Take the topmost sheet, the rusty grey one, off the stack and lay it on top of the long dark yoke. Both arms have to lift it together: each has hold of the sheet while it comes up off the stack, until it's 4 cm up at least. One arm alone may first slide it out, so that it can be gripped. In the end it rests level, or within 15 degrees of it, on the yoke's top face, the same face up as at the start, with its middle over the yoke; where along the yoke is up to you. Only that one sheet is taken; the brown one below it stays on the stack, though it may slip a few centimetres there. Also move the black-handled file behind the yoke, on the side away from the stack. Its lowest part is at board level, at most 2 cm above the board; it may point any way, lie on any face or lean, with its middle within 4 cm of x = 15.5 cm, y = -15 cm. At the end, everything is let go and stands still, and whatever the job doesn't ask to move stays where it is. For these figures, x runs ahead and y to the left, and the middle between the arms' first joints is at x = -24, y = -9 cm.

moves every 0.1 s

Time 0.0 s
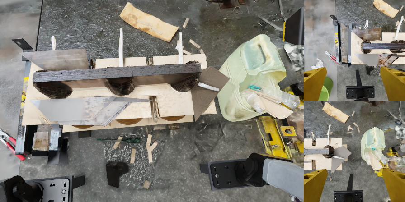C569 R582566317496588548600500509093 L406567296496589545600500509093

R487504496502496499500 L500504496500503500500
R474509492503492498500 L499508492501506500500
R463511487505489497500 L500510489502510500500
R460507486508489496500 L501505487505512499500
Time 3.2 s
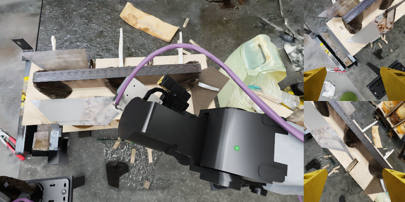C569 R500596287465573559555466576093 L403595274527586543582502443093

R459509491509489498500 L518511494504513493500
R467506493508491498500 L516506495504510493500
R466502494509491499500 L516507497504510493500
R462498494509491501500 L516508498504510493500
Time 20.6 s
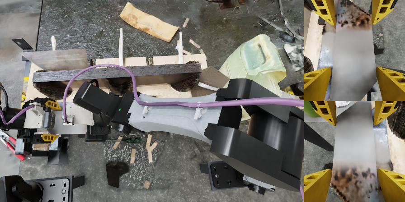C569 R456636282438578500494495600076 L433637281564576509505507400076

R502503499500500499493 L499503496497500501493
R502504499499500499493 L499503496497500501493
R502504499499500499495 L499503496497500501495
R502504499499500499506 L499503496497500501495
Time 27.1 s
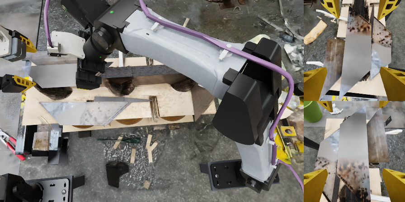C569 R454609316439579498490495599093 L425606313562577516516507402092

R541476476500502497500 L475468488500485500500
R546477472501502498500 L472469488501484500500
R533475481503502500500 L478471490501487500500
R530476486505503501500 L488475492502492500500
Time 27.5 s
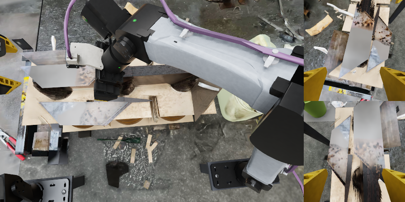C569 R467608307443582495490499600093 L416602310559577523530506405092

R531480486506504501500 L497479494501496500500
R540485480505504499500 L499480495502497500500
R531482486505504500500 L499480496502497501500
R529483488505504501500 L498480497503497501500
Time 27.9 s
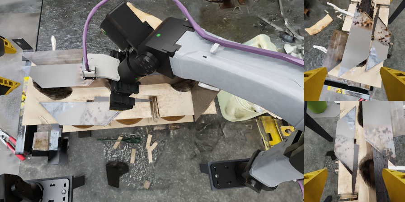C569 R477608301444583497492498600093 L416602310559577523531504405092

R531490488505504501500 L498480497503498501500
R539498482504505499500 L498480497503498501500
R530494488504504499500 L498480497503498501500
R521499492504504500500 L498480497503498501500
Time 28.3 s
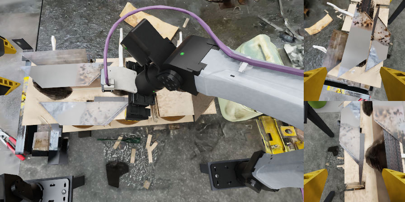C569 R487611296446584499494498600093 L416602310560577523531504405092

R516507496505505500500 L498480497503498501500
R518515494504505499500 L498480497503498501500
R515512496504505499500 L498481497503498501500
R508500500504504502500 L498481497503498501500
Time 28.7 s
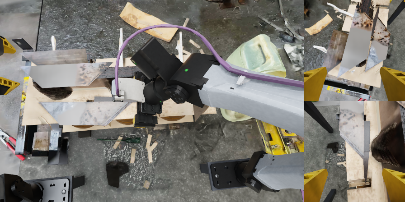C569 R493620293449586499495498600093 L416601310559577523531504405092

R503496502505504503500 L498483497503498501500
R501495503505504502500 L498486497502498501500
R501496503504504501500 L498487498502498501500
R501496502503503501500 L498487498502498501500
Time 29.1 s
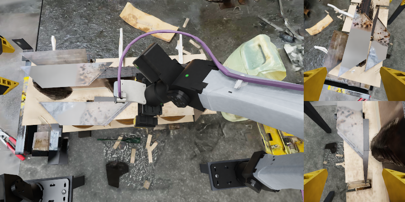C569 R493622294448586502497496600093 L416600310559577523531505405092

R502498501503503501500 L498487498502498501500
R503501500502503500500 L498487498502498501500
R503502500502503499500 L498487498502498501500
R502500501502503499500 L498487498502498501500
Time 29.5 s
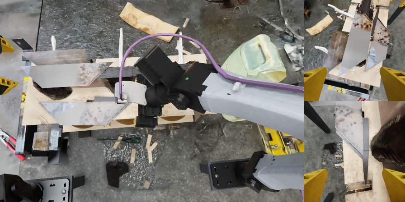C569 R493624294447585503498495600093 L416599310559577524532505405092

R502499501501503499500 L498489498
R503499500501503499500 L498493499
R504499499500503498500 L499498499
R504499499500503498500
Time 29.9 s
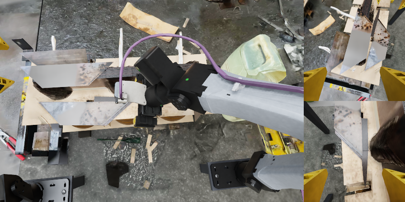C569 R493624294447585504498494600093 L416597309558577526533507406092

R504499499500502498500
R504499499500502498500
R504498499
R503499498
R503498498
R504499498
R504498499500502498500
R504498499
R503498498
R503498498
R503498498
R504498499
R504499499
R504498499
R503498498
R503498498
R503498498
R504498498
R504498499
R504498499
R504498499
R503501500500502498460
R503503502500502498460
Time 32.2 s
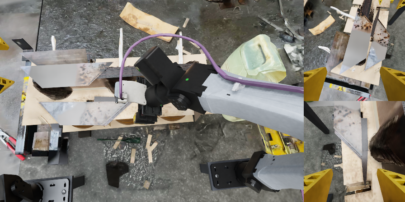C569 R493624294447585504499494600064 L416597309558577526533507406092

R503505503500502498463
R502507504500502498483
R502508505500501498491
R502508507
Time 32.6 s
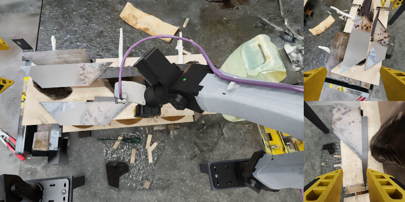C569 R493626295447585504499494600037 L416597309558577526533507406092

R502507508
R502505506
R501504506
R500504506
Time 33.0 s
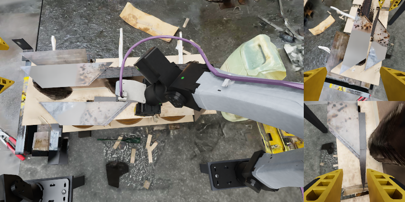C569 R493629297448585505500495600037 L416597309558577526533507406092

R500506506
R500507506
R500505506
R500504506
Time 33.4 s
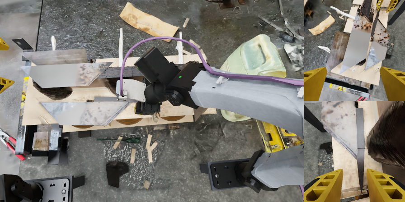C569 R493631299449586505501495600037 L416597309558577526533507406092

R500504506
R499505506
R499505506
R498504504
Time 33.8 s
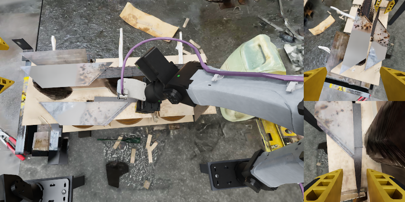C569 R493634300449586505501494600037 L416597309558577526533507406092

R498503504
R498504504
R498505504
R498506503
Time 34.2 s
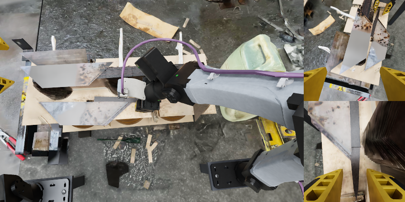C569 R493636302449586506501494600037 L416597309558577526533507406092

R499505501
R499505500
R500506500
R500507498
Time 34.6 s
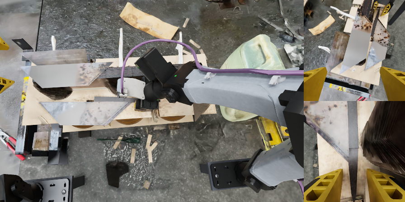C569 R492637303449585506501493600037 L416597309558577526533507406092

R502509497
R503509496498499499500
R500500500500500500500
R500500500
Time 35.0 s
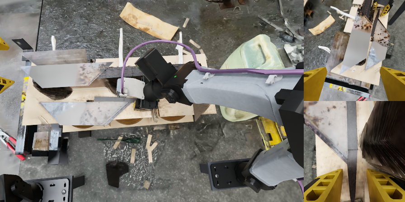C569 R491638303447585507501492600037 L416597309558577526533507406092

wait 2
R503500498
R505500496
R507499494
R507502494500500500500
R507504494
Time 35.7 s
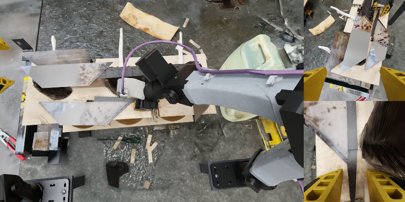C569 R491637303446584508501491600037 L416597309558577526533507406092

R500500500500500500500
R500500500500500500500
hold
hold
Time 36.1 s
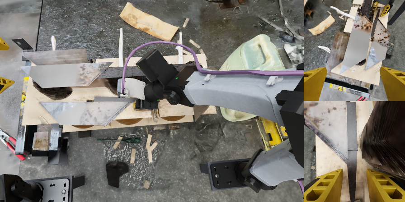C569 R491637303445583508501491600037 L416597309558577526533507406092

R501502498495499498488
R502504497491498496488
R503505497491499496493
R505506496493499496500
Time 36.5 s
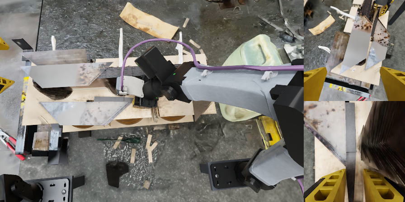C569 R490638304445584504500495600025 L416597309558577526533507406092

R506506493495499496500
R506506494496499496500
R506506494496499496500
R506506494496499496500
R506506494496499496500
R506506494496499496500
R505505495496499496500
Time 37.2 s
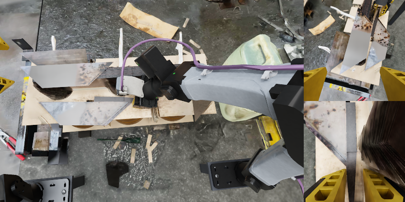C569 R490638304446584503500496600025 L416597309558577526533507406092

R505505495497499497500
R505505496497500497500
R505505496498500498500
R505505496498500498500
R505505496498500498500
R505505496498500498500
R505505497498500497500
R505505497498500497500
R505504497
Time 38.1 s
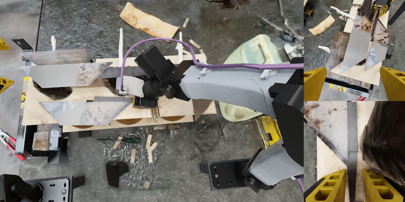C569 R491638303446584502499497600025 L416597309558577526533507406092

R505505497
R505504497
R505504497
R505505497
R505505497
R505505497
R505504497
R505504497
R505504497
R504504497499500498476
R505504497499500498476
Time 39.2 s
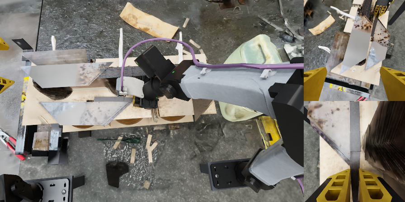C569 R491638302446584500498499600010 L416597309558577526533507406092

R504504500500501498492
R504504501501501498492
R504504501501501498492
R504504501
R504504501
R504504501
R504504501
R504504501
R504504500
R503504500
R504504500
R506501500502501498492
R509498499503500498492
R517497499505501497492
R526496499508502496492
R535496498509503496492
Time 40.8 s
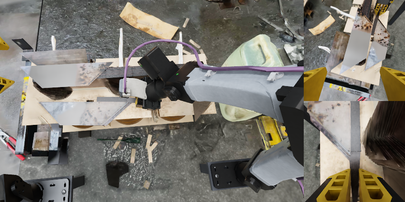C569 R494638302447585503498496600010 L416597309558577526533507406092

R538495498509504496492
R537495498507505497492
R535495498505505498492
R533495497504505499492
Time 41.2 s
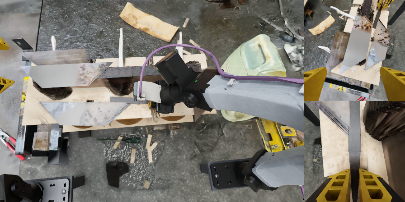C569 R505638301449586509503491600010 L416597309558577526533507406092

R532495496503505499492
R529495494502505500492
R525495494501505500492
R520495494501504500492
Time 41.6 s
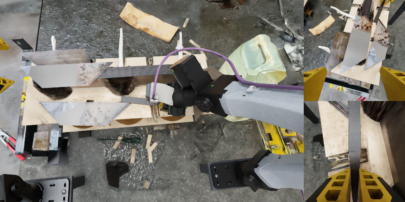C569 R514638300450586512508491599010 L416597309558577526533507406092

R516496494500504501492
R514496493499504502492
R513497493499504502492
R510497493499504502492
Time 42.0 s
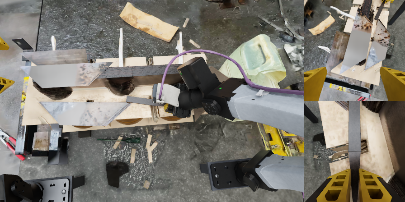C569 R518638299450586513511492599010 L416597309558577526533507406092

R509498493498504502492
R509499492497504503492
R509500491497505503492
R507500491497504503492
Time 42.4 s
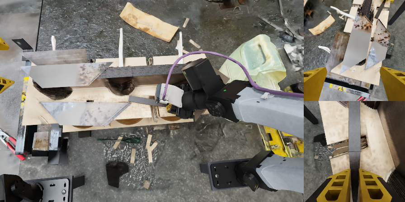C569 R519638299449585514514493599010 L416597309558577526533507406092

R505500492498503502492
R504500493497502501492
R504500493497502501492
R504500493497502501492
R504500493497502501492
R504500493497502501492
R504500493497502501492
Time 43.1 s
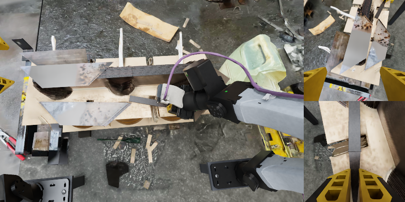C569 R520638299448585514515493599010 L416597309558577526533507406092

R503500493498502501492
R503500493
R503500493
R502500494
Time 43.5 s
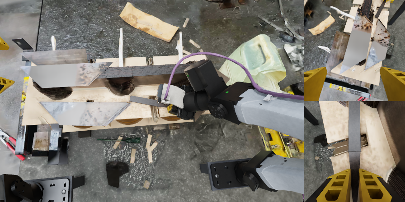C569 R520638298448584514515493599010 L416597309558577526533507406092

R502500494
R502500494
R501498497499500500532
R500496499500499499532
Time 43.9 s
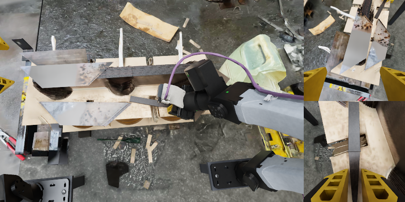C569 R520638299448584515516493598028 L416597309558577526533507406092

R487488500499499498522
R474481501497499497500
R461481505496499497500
R454482511498500499500
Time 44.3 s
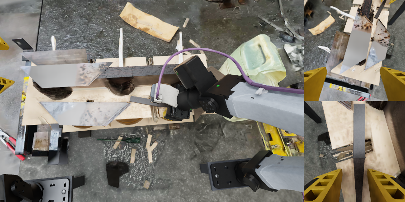C569 R515637297454589507514499599040 L416597309558577526533507406092

R457484514
R469486512502502503500
R473490511503503503500
R474492512503502504500
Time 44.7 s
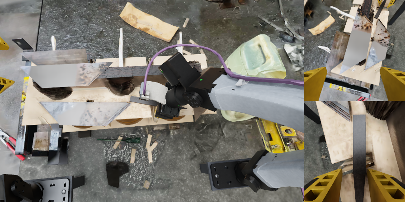C569 R510638298458591505515502599040 L416597309558577526533507406092

R471494513503501505500
R473495512503501505500
R475497509503500504500
R477499507503500504500
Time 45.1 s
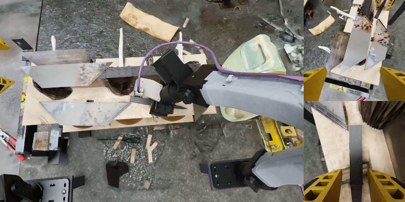C569 R506638300458590505516502599040 L416597309558577526533507406092

R478501506503500503500
R500500500500500500500
R500500500
R503497497
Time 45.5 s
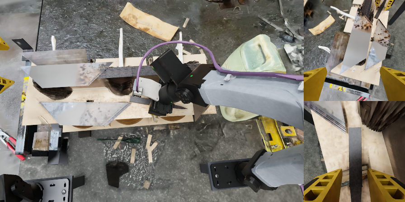C569 R505638300457590505516502599040 L416597309558577526533507406092

R503497497
R503497497500499500461
R503497497500500500461
R502497496500499500481
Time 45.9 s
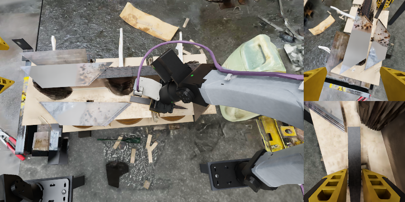C569 R506638301458590506517502599021 L416597309558577526533507406092

R502497496500499500481
R501497496500499500481
R501497496
R502497496
R501497496
R501497496
R501483496
R501470496
R501448496500498500490
R496427501502496503490
